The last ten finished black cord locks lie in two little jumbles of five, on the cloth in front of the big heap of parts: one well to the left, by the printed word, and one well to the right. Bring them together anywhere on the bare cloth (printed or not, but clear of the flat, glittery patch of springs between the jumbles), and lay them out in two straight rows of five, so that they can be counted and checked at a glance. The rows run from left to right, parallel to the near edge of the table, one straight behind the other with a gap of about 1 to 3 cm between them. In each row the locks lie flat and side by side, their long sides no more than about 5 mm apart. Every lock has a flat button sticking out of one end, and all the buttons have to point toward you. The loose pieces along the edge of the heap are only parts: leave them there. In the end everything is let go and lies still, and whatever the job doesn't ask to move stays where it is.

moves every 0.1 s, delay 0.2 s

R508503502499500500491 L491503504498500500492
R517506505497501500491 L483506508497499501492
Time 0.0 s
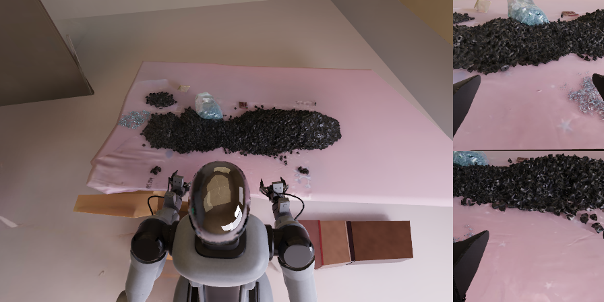C556 R556786400494530595600499507098e566758239 L448785410519526595598499480098e411764253

R528509508494502499493 L473509512495498502494
R533509509493502499500e525505515 L470512513492498502500e485504517
R533507509494502499500e526503515 L469510514493498503500e483504518
R533509509492503499500 L469509514492497503500
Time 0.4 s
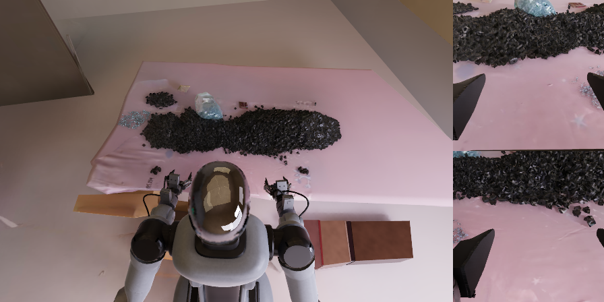C556 R564789402495536593600500505090e569760242 L439789413517533593598499482091e409765256

R534511510491504500500 L468511514490497502500
R534507510492503500500 L470508515492497502500
R534509509491503500500e529501522 L469509514491497502500e477500526
R536509510490503500500e535499524 L469512514489497502500e472497529
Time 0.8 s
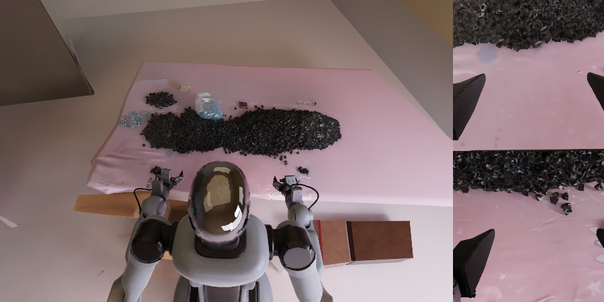C556 R577793406499548588600499501090e578762250 L427792418513545588599500486091e402767265

R532508510491503499500 L469508514491497503500
R533508510492503500500 L471509513492497502500
R533510509492503500500 L468511514491497502500e443466533
R534511508491502499500 L468512513491498503500e445461534
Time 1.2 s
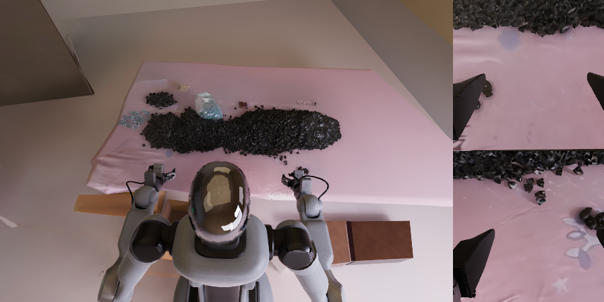C556 R589797410502559581600501497090e591760260 L416796422509557582599498490091e391764275

R517508504495501500500e537473514 L481508507495499502500
R516506503497501499500 L485507506496499502500
R513509502496501500500 L486508506496499501500e483483515
R517506504496501500500e520484512 L482506508497498501500e480479516
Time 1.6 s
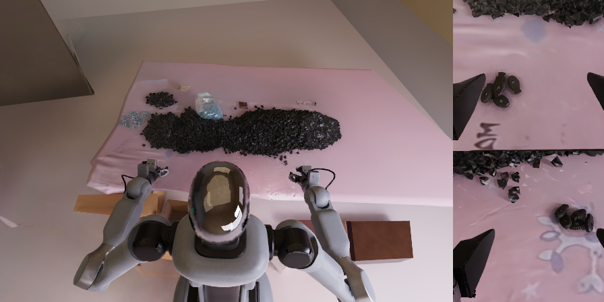C556 R598800413504565576600500495090e608750267 L407800426507565576600499491091e376754284

R514503504e524478511 L485506505497499501500
R513504502498501499500 L489505504497499501500
R508505501 L492504503e487483510
R507503502498500500500e516481508 L493504503e483476511
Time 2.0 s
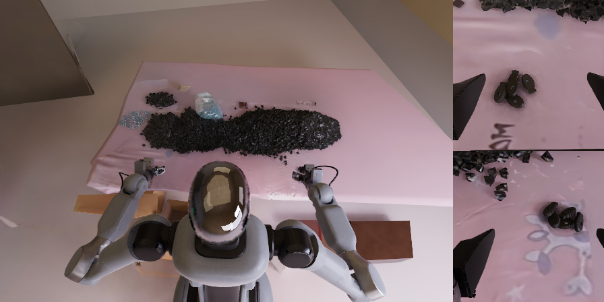C556 R603801414505568573600499494090e614744271 L401801428505568573600500493091e370748288

R507503502e521475509 L490504502498500501500
R510503502498500499500 L492506501
R507505500 L492503503e488481510
R505501501e514480507 L495502501499500500500e486476511
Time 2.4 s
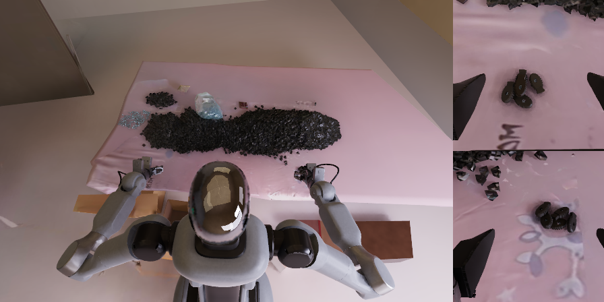C556 R606802415505569572600499493090e619738274 L398802429505569572600500494091e365741292

R502500500e513481506 L496502500
R502502499 L500502500
R499503498
hold
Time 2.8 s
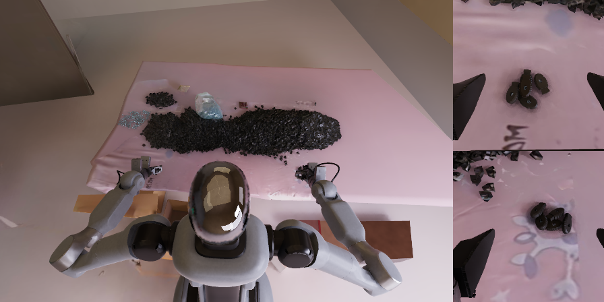C556 R607803416505570572600499493090e622734275 L398803430505570572600500493091e362737294

hold
hold
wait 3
R505505506500501500460 L494505501500500500460
R509510513500501500460 L488510502500500500460
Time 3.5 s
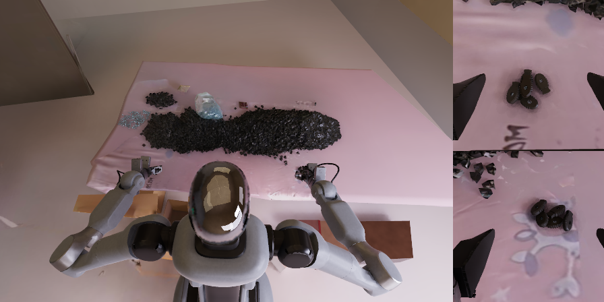C556 R607803416505570571600499493090e622734276 L397803430505570572600500494091e362736294

R508509510498506500460e504501518 L489511501498505501462e487471512
R505506505496511501479e503503518 L494508500496511501481e482460519
R501503504494517501491 L493505501494518503492
R500502505492523503500 L494507501492522503500
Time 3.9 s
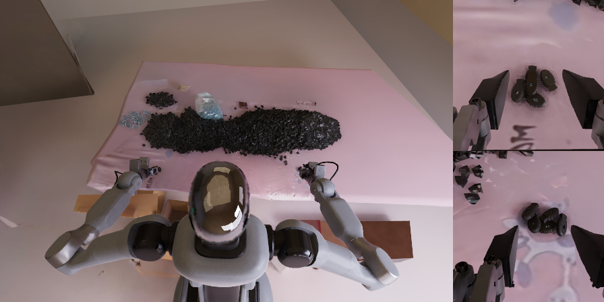C556 R611806419512572569599499484042e620739282 L395806430511571569599499485045e359730297

R496501507493525505500e476542538 L492508501492524504500
R499498509494527505500e478532545 L493507502492525505500e501495526
R501501507493527505500 L494508502492525505500e504504528
R498502508493527506500 L495505504493525505500
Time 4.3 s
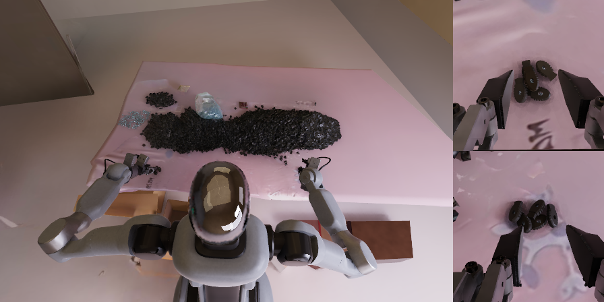C556 R612807419532580551586499449041e611752294 L395809429530579553587500450044e357723307

R501502507494528507500e481512550 L498506504494525506500
R501502506495528508500e518472550 L499506504495525506500
R504502505495528508500 L501505503496524506500
R510501503494527506500 L500505503496522507500
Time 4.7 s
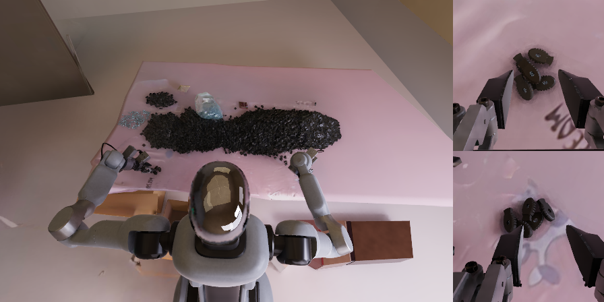C556 R610809420537588528558501419041e606753313 L395812429539586531561500421044e360727319

R511501502495527506500e524440543 L502504503497517505500
R511501502496528506500 L502504503498512503500
R511501504497528506500 L499503501499506502500
R509502504499528508500
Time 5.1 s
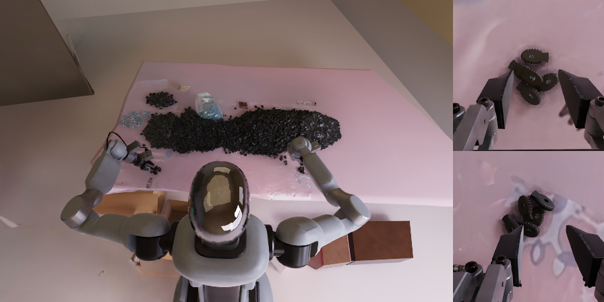C556 R611810421533594507521500402041e616734330 L395814430539591517538501408044e363729329

R508503504500527508500
R508503504501526508500e496492513
R506502504501520505500
R506502504501514503500
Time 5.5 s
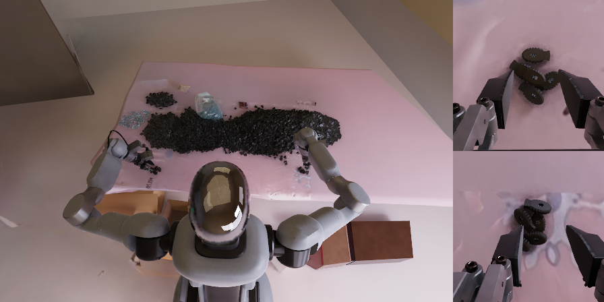C556 R612811423521598495483499402041e615727338 L395814431539591516537501407044e364730331

R501502502500507502500
Le498495501
Le498495501
hold
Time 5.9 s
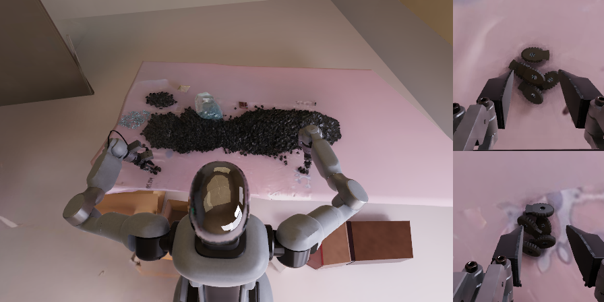C556 R613812423518598493471499404041e614727340 L396814430539591516537500407044e364729331

hold
hold
hold
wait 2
R502502500502500504500
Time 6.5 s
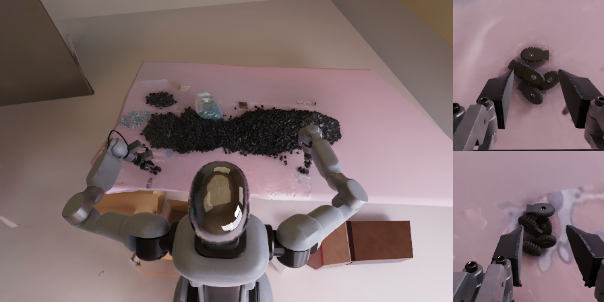C556 R613811424518598493470499404041e614727340 L395814430539591516537500407044e364729331

R504504500503501507500
R509505497503502507500
R507506498502501507500
R507506498502501507500
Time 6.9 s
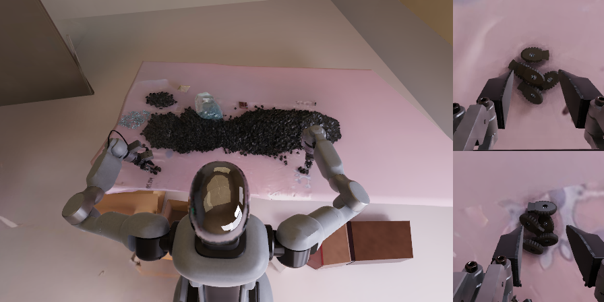C556 R614812424510599496470499405041e615727338 L395814430539591516537500407044e364729331

R508506498503502507500
R507504497502501504500
R504505498e497510496
R500507500e494513499
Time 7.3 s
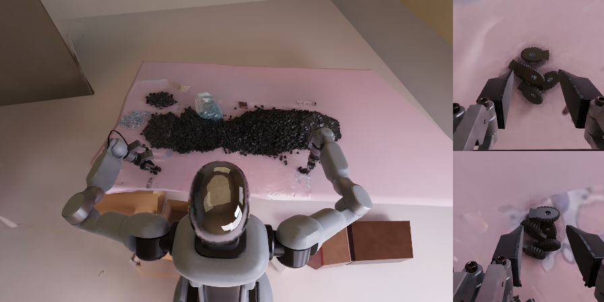C556 R616814423501600499469499405041e616729335 L395814430539591516537500407044e364729331

R498509500
R500508499
R501508499
R501508499
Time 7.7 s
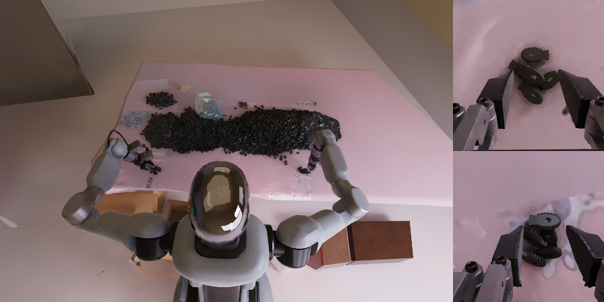C556 R616817424501600499469499405041e615731335 L395814430539591516537500407044e364729331

R501508499
R500508500e495509500
R500506499e495509500
R498504499
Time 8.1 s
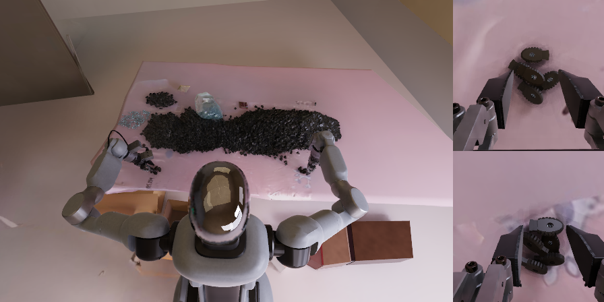C556 R616820424502600499469500405041e614733335 L395814430539591516537500407044e364729331

R501503499
R501503500
R500504500
R500500500
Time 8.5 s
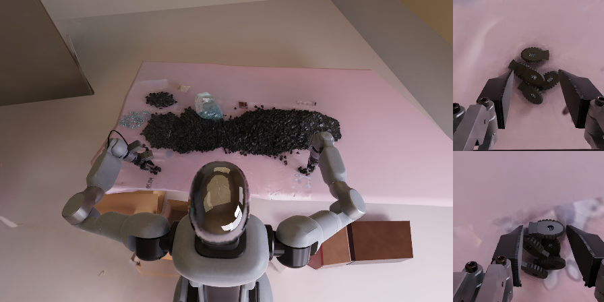C556 R616821423501600499469499405041e613735335 L395814430539591516537500407044e364729331

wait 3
R500499499
R501499499
R501499498500500500482
R501500498500500500482
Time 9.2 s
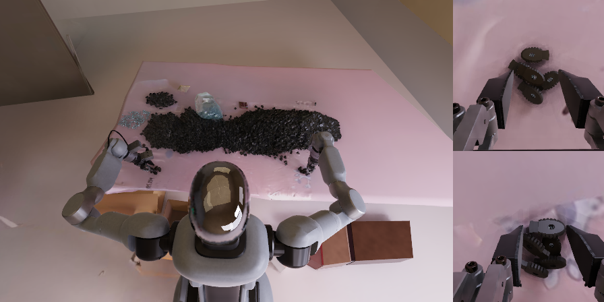C556 R616820424501600499469499405041e613735335 L395814430539591516537500407044e364729331

R500500499500500500487
R500500500500500500494
R500500500500500500494
R500500500500500500494
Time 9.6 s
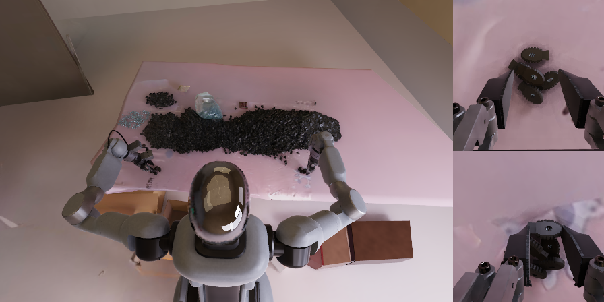C556 R616820423501600499469499405029e614734334 L395814430539591516537500407044e364729331

R500499500500500500504
R500498500
R500492500
R501485500
R501476502
R500472502
R500475503
R500480503
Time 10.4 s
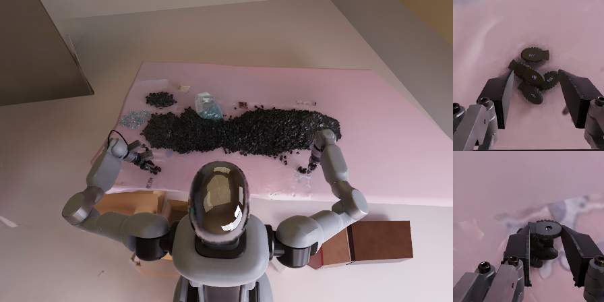C556 R616813423501600498469499405029e615732334 L395814430539591516537500407044e364729331

R499490502
R500496501
hold
hold
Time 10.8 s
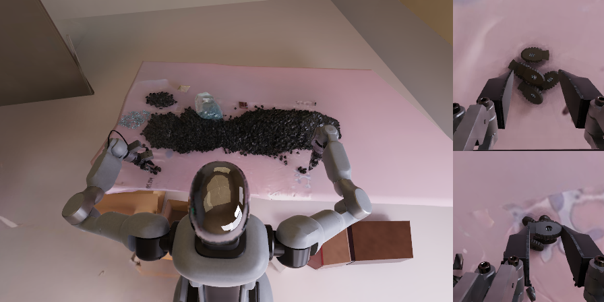C556 R616808423501600499469499405029e616730334 L395814430539591516537500407044e364729331

hold
R494498499499495499500
R488496499499489498500
R480495499499480496500
R475496498499474495500
R473497498500470494500
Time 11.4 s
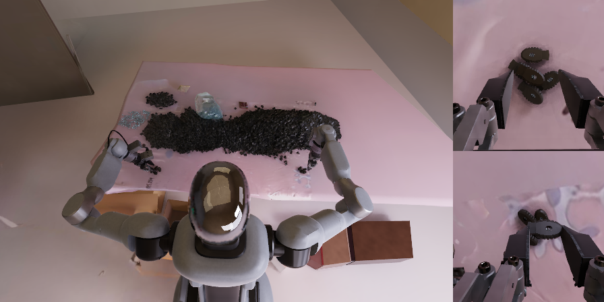C556 R611807422505600498489499401029e617728334 L395814430539591516537500407044e364729331

R475497498500469494500
R476498498501469494500
R476499498502469494500
R477499498502468494500
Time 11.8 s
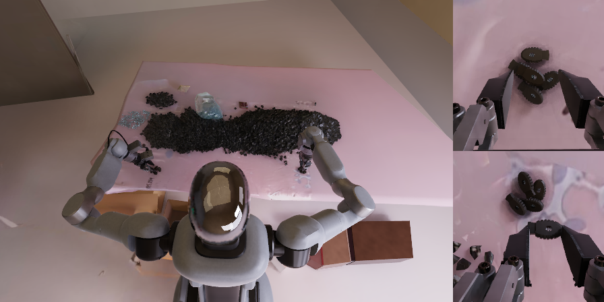C556 R602805421513599504532499405029e618726333 L395814430539591516537500407044e364729331

R477500497502468495500
R478501497503469495500e509487490
R480501497504469495500e510484489
R480500497504469496500
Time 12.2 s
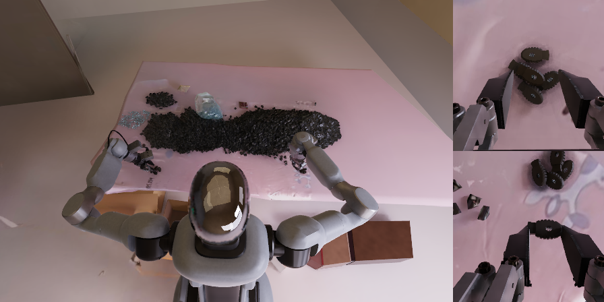C556 R595806421517598513566499425029e621724330 L395814430539591516537500407044e364729331

R479500497504469497500
R479501497505469497500
R480502496505469498500
R480502495505469498500
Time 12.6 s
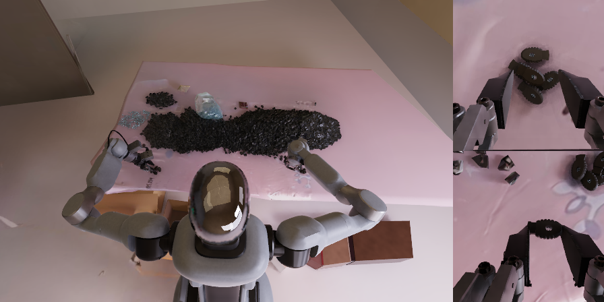C556 R587805421513595528592499462029e625719325 L395814430539591516537500407044e364729331

R481502495505470499500e510473489
R479503494505470500500e511459496
R484502494505470499500
R483503493505470500500
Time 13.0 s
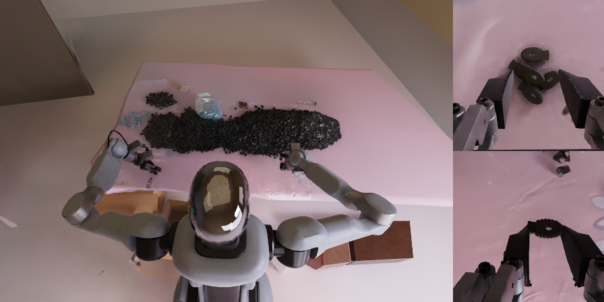C556 R579805421498592539600500506029e628712320 L395814430539591516537500407044e364729331

R482503494505470501500
R482502495504470502500
R483502497504470502500
R485502499505471503500
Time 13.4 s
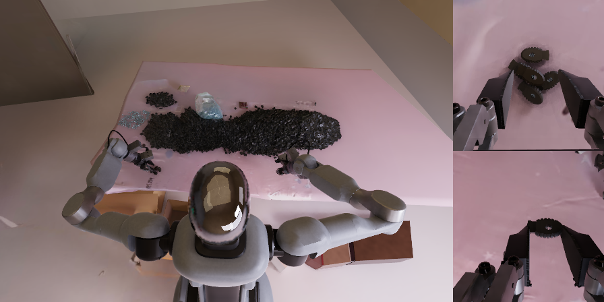C556 R570806419478589541587499549029e630704318 L395814430539591516537500407044e364729331

R484504498504471504500
R483505498503471504500
R482505499503471504500
R481506499503471504500
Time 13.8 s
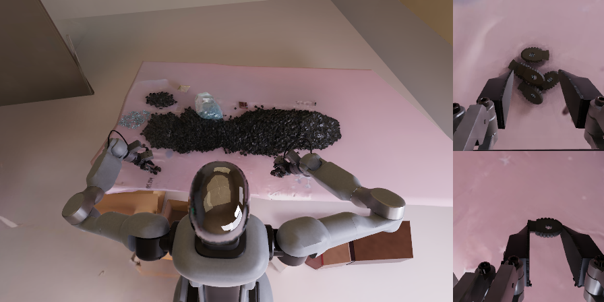C556 R561807417456584531557500582029e629703322 L395814430539591516537500407044e364729331

R480508499503471505500
R481509500502474504500
R484511501501478503500
R484514500500486502500
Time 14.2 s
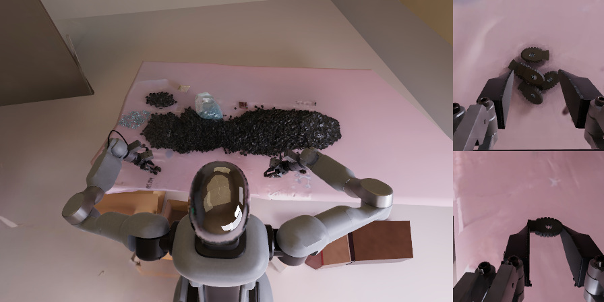C556 R551809416440579512518499598029e624705332 L395814430539591516537500407044e364729331

R486516500499493501500
R487518497499497500500
R487518498
R493511498
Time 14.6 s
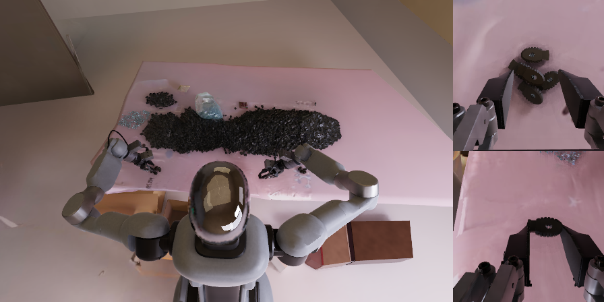C556 R544814415437577503504499600029e620709340 L395814430539591516537500407044e364729331

R498504499
R501501501
hold
hold
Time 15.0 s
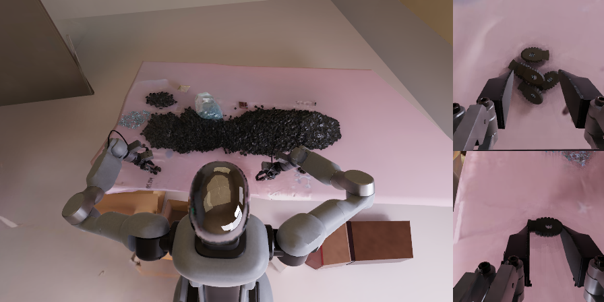C556 R542817414437577503504499600029e618710342 L395814430539591516537500407044e364729331

hold
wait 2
L503502500
L505503501
L508504501
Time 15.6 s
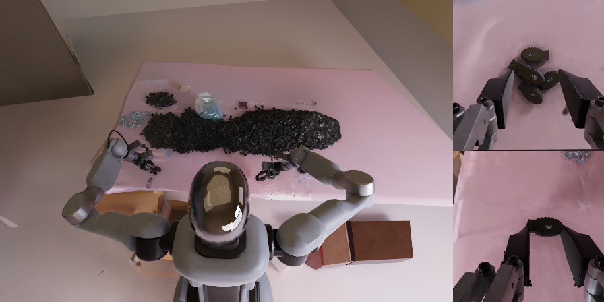C556 R542817415437578503504499600029e618710342 L395814431539591516537501407044e364729331

L509505501
L507504501
L505505501
L504506501
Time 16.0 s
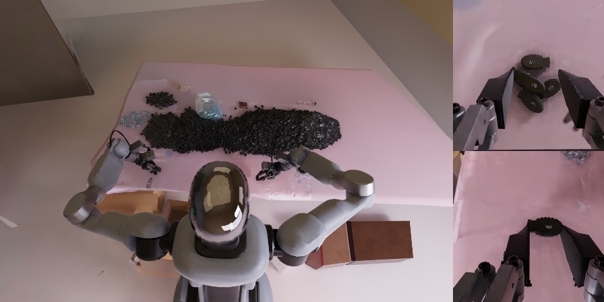C556 R542817415437578503504499600029e618710342 L398815431539591516537500407044e364730332

L504508501
L503509500
L503509500
L503509500
